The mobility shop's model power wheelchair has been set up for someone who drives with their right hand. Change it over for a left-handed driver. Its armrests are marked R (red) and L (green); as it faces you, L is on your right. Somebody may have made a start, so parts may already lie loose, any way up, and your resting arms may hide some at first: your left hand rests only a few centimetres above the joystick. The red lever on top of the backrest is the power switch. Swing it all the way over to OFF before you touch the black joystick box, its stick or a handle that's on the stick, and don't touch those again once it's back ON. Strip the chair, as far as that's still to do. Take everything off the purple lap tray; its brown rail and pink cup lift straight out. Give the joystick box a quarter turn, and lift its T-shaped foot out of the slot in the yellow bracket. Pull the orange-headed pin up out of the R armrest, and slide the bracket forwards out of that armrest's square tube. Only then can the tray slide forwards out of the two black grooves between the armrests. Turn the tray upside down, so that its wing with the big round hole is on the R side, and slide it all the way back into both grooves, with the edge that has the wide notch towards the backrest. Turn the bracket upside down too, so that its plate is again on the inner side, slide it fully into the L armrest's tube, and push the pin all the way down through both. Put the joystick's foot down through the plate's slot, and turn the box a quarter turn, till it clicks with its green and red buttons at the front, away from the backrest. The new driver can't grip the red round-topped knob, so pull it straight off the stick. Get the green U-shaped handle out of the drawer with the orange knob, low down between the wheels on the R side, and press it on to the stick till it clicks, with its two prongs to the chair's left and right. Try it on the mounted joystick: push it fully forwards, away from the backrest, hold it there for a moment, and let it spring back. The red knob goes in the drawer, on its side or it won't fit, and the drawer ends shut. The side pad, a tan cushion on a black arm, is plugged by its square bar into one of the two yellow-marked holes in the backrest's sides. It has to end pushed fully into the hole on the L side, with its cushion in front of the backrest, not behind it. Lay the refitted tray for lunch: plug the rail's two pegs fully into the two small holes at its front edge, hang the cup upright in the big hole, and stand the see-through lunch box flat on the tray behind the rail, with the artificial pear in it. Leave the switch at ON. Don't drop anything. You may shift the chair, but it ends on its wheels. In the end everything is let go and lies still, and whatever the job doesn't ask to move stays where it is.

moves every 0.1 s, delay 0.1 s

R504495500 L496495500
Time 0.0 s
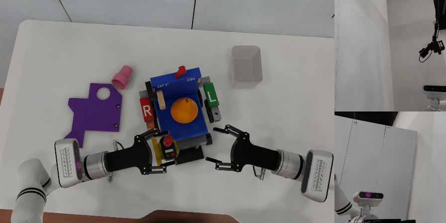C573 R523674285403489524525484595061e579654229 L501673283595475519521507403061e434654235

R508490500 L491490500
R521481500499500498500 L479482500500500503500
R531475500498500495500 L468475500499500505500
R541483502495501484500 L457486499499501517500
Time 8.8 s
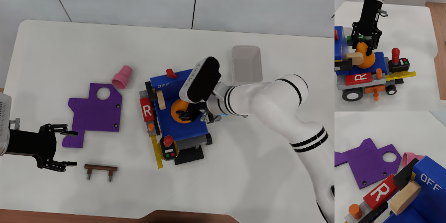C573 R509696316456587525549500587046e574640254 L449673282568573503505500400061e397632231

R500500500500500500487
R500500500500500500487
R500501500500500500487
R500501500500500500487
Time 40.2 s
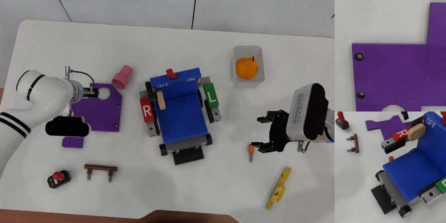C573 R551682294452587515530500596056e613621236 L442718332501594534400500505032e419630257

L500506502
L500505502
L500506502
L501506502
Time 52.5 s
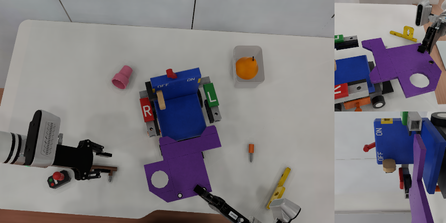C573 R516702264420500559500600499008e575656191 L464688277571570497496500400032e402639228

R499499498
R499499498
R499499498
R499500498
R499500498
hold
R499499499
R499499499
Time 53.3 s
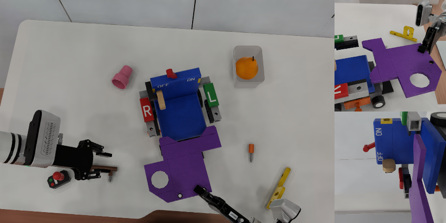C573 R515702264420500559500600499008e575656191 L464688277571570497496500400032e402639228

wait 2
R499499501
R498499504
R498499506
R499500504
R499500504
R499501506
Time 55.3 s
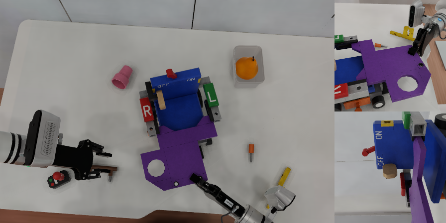C573 R513702271419500559500600499008e578656196 L464688277571570497496500400032e402639228

R499500506
R500500505
R500500505
R499500506
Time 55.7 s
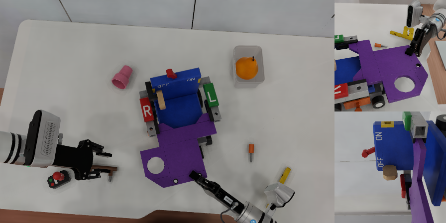C573 R513702273419500559500600500008e578656198 L464688277571570497496500400032e402639228

R498500507
R499500504e506499503
R500500504e507498503
R500500505499501499492
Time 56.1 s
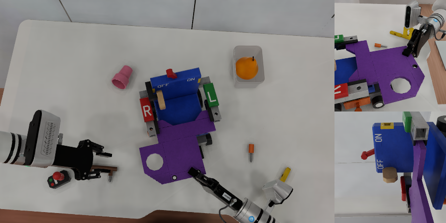C573 R512702275419500559500600499008e579656199 L464688277571570497496500400032e402639228

R499500507
R500500503
R500500504
R500501505
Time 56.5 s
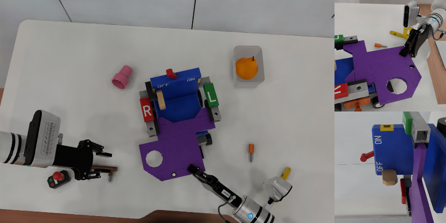C573 R512701277420501560500600499008e580656199 L464688277571570497496500400032e402639228

R499501506
R499500505e505499506
R500500505e506499506
R501501506
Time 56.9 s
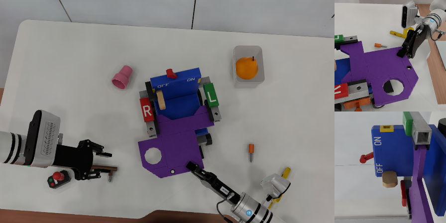C573 R511701279420501560500600499008e580656201 L464688277571570497496500400032e402639228

R500501506
R500500504
R500500503
R500500503
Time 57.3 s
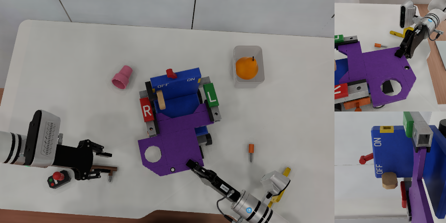C573 R511701280420501559500600499008e581656202 L464688277571570497496500400032e402639228

R501500503
R501500503
R501500503
R501500502
R501500502
R501500503
R501500503500501500514
R501500502500501500514
R500501502500500500512
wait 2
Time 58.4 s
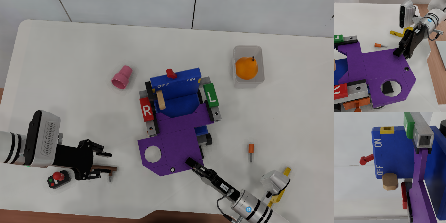C573 R511701280420501560500600499020e581656203 L464688277571570497496500400032e402639228

hold
hold
R505501497
R510501493
R521501486
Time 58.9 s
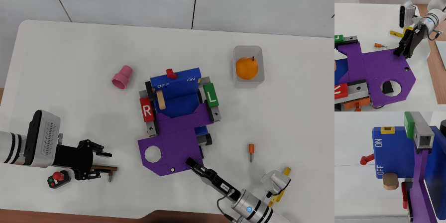C573 R512701280420500559500600499021e582656202 L464688277571570497496500400032e402639228

R530501480
R537503479505499489500
R539503481510497479500
R537505487516492468500
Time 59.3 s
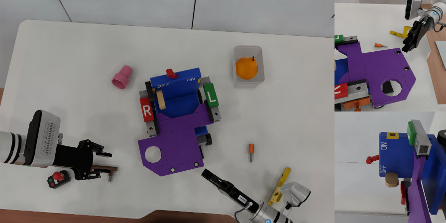C573 R523700272419505558509599505021e588652197 L464688277571570497496500400032e402639228

R534507493521488459500
R532506496523483458500
R533507495522480458500
R533506497523475460500
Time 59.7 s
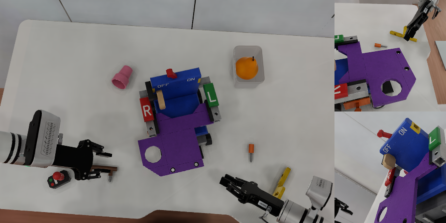C573 R535701269419535548555574540021e604639191 L464688277571570497496500400032e402639228

R532505497522472461500
R532504498521468464500
R532503498520465466500
R532502500518462468500
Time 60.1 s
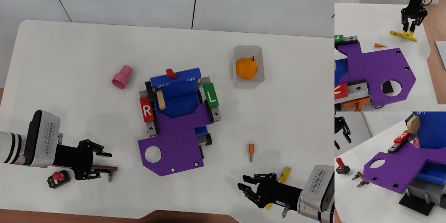C573 R546703267429564530554523581021e617623200 L464688277571570497496500400032e402639228

R531501499516459470500
R531501500514456474500e504478542
R530500499511454476500e498485541
R529500500508454479500
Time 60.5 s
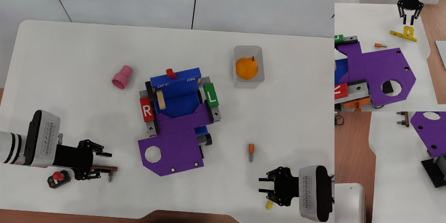C573 R559704266450586507498490600021e622611217 L464688277571570497496500400032e402639228

R529500500505452481500
R528499501501454485500
R524498502499455488500
R516499501498468492500
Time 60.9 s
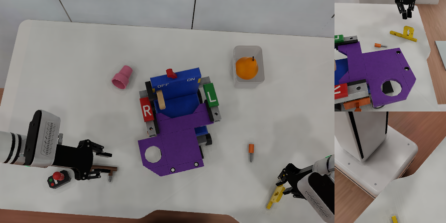C573 R571704265476596485432494573021e618608234 L464688277571570497496500400032e402639228

R509499501498480496500
R505500499499491498500
hold
Re500505499
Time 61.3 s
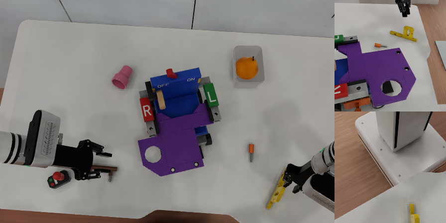C573 R575704265486597478416500554021e615607242 L464688277571570497496500400032e402639228

Re500505499
R500501498
hold
hold
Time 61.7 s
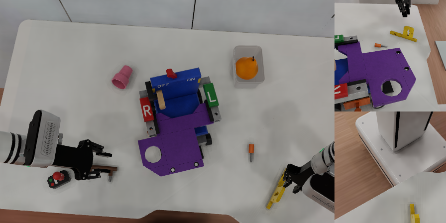C573 R575704265486597478416500554021e615609241 L464688277571570497496500400032e402639228

hold
R499505498
R499509497
R497520495
R495528493
R494529492
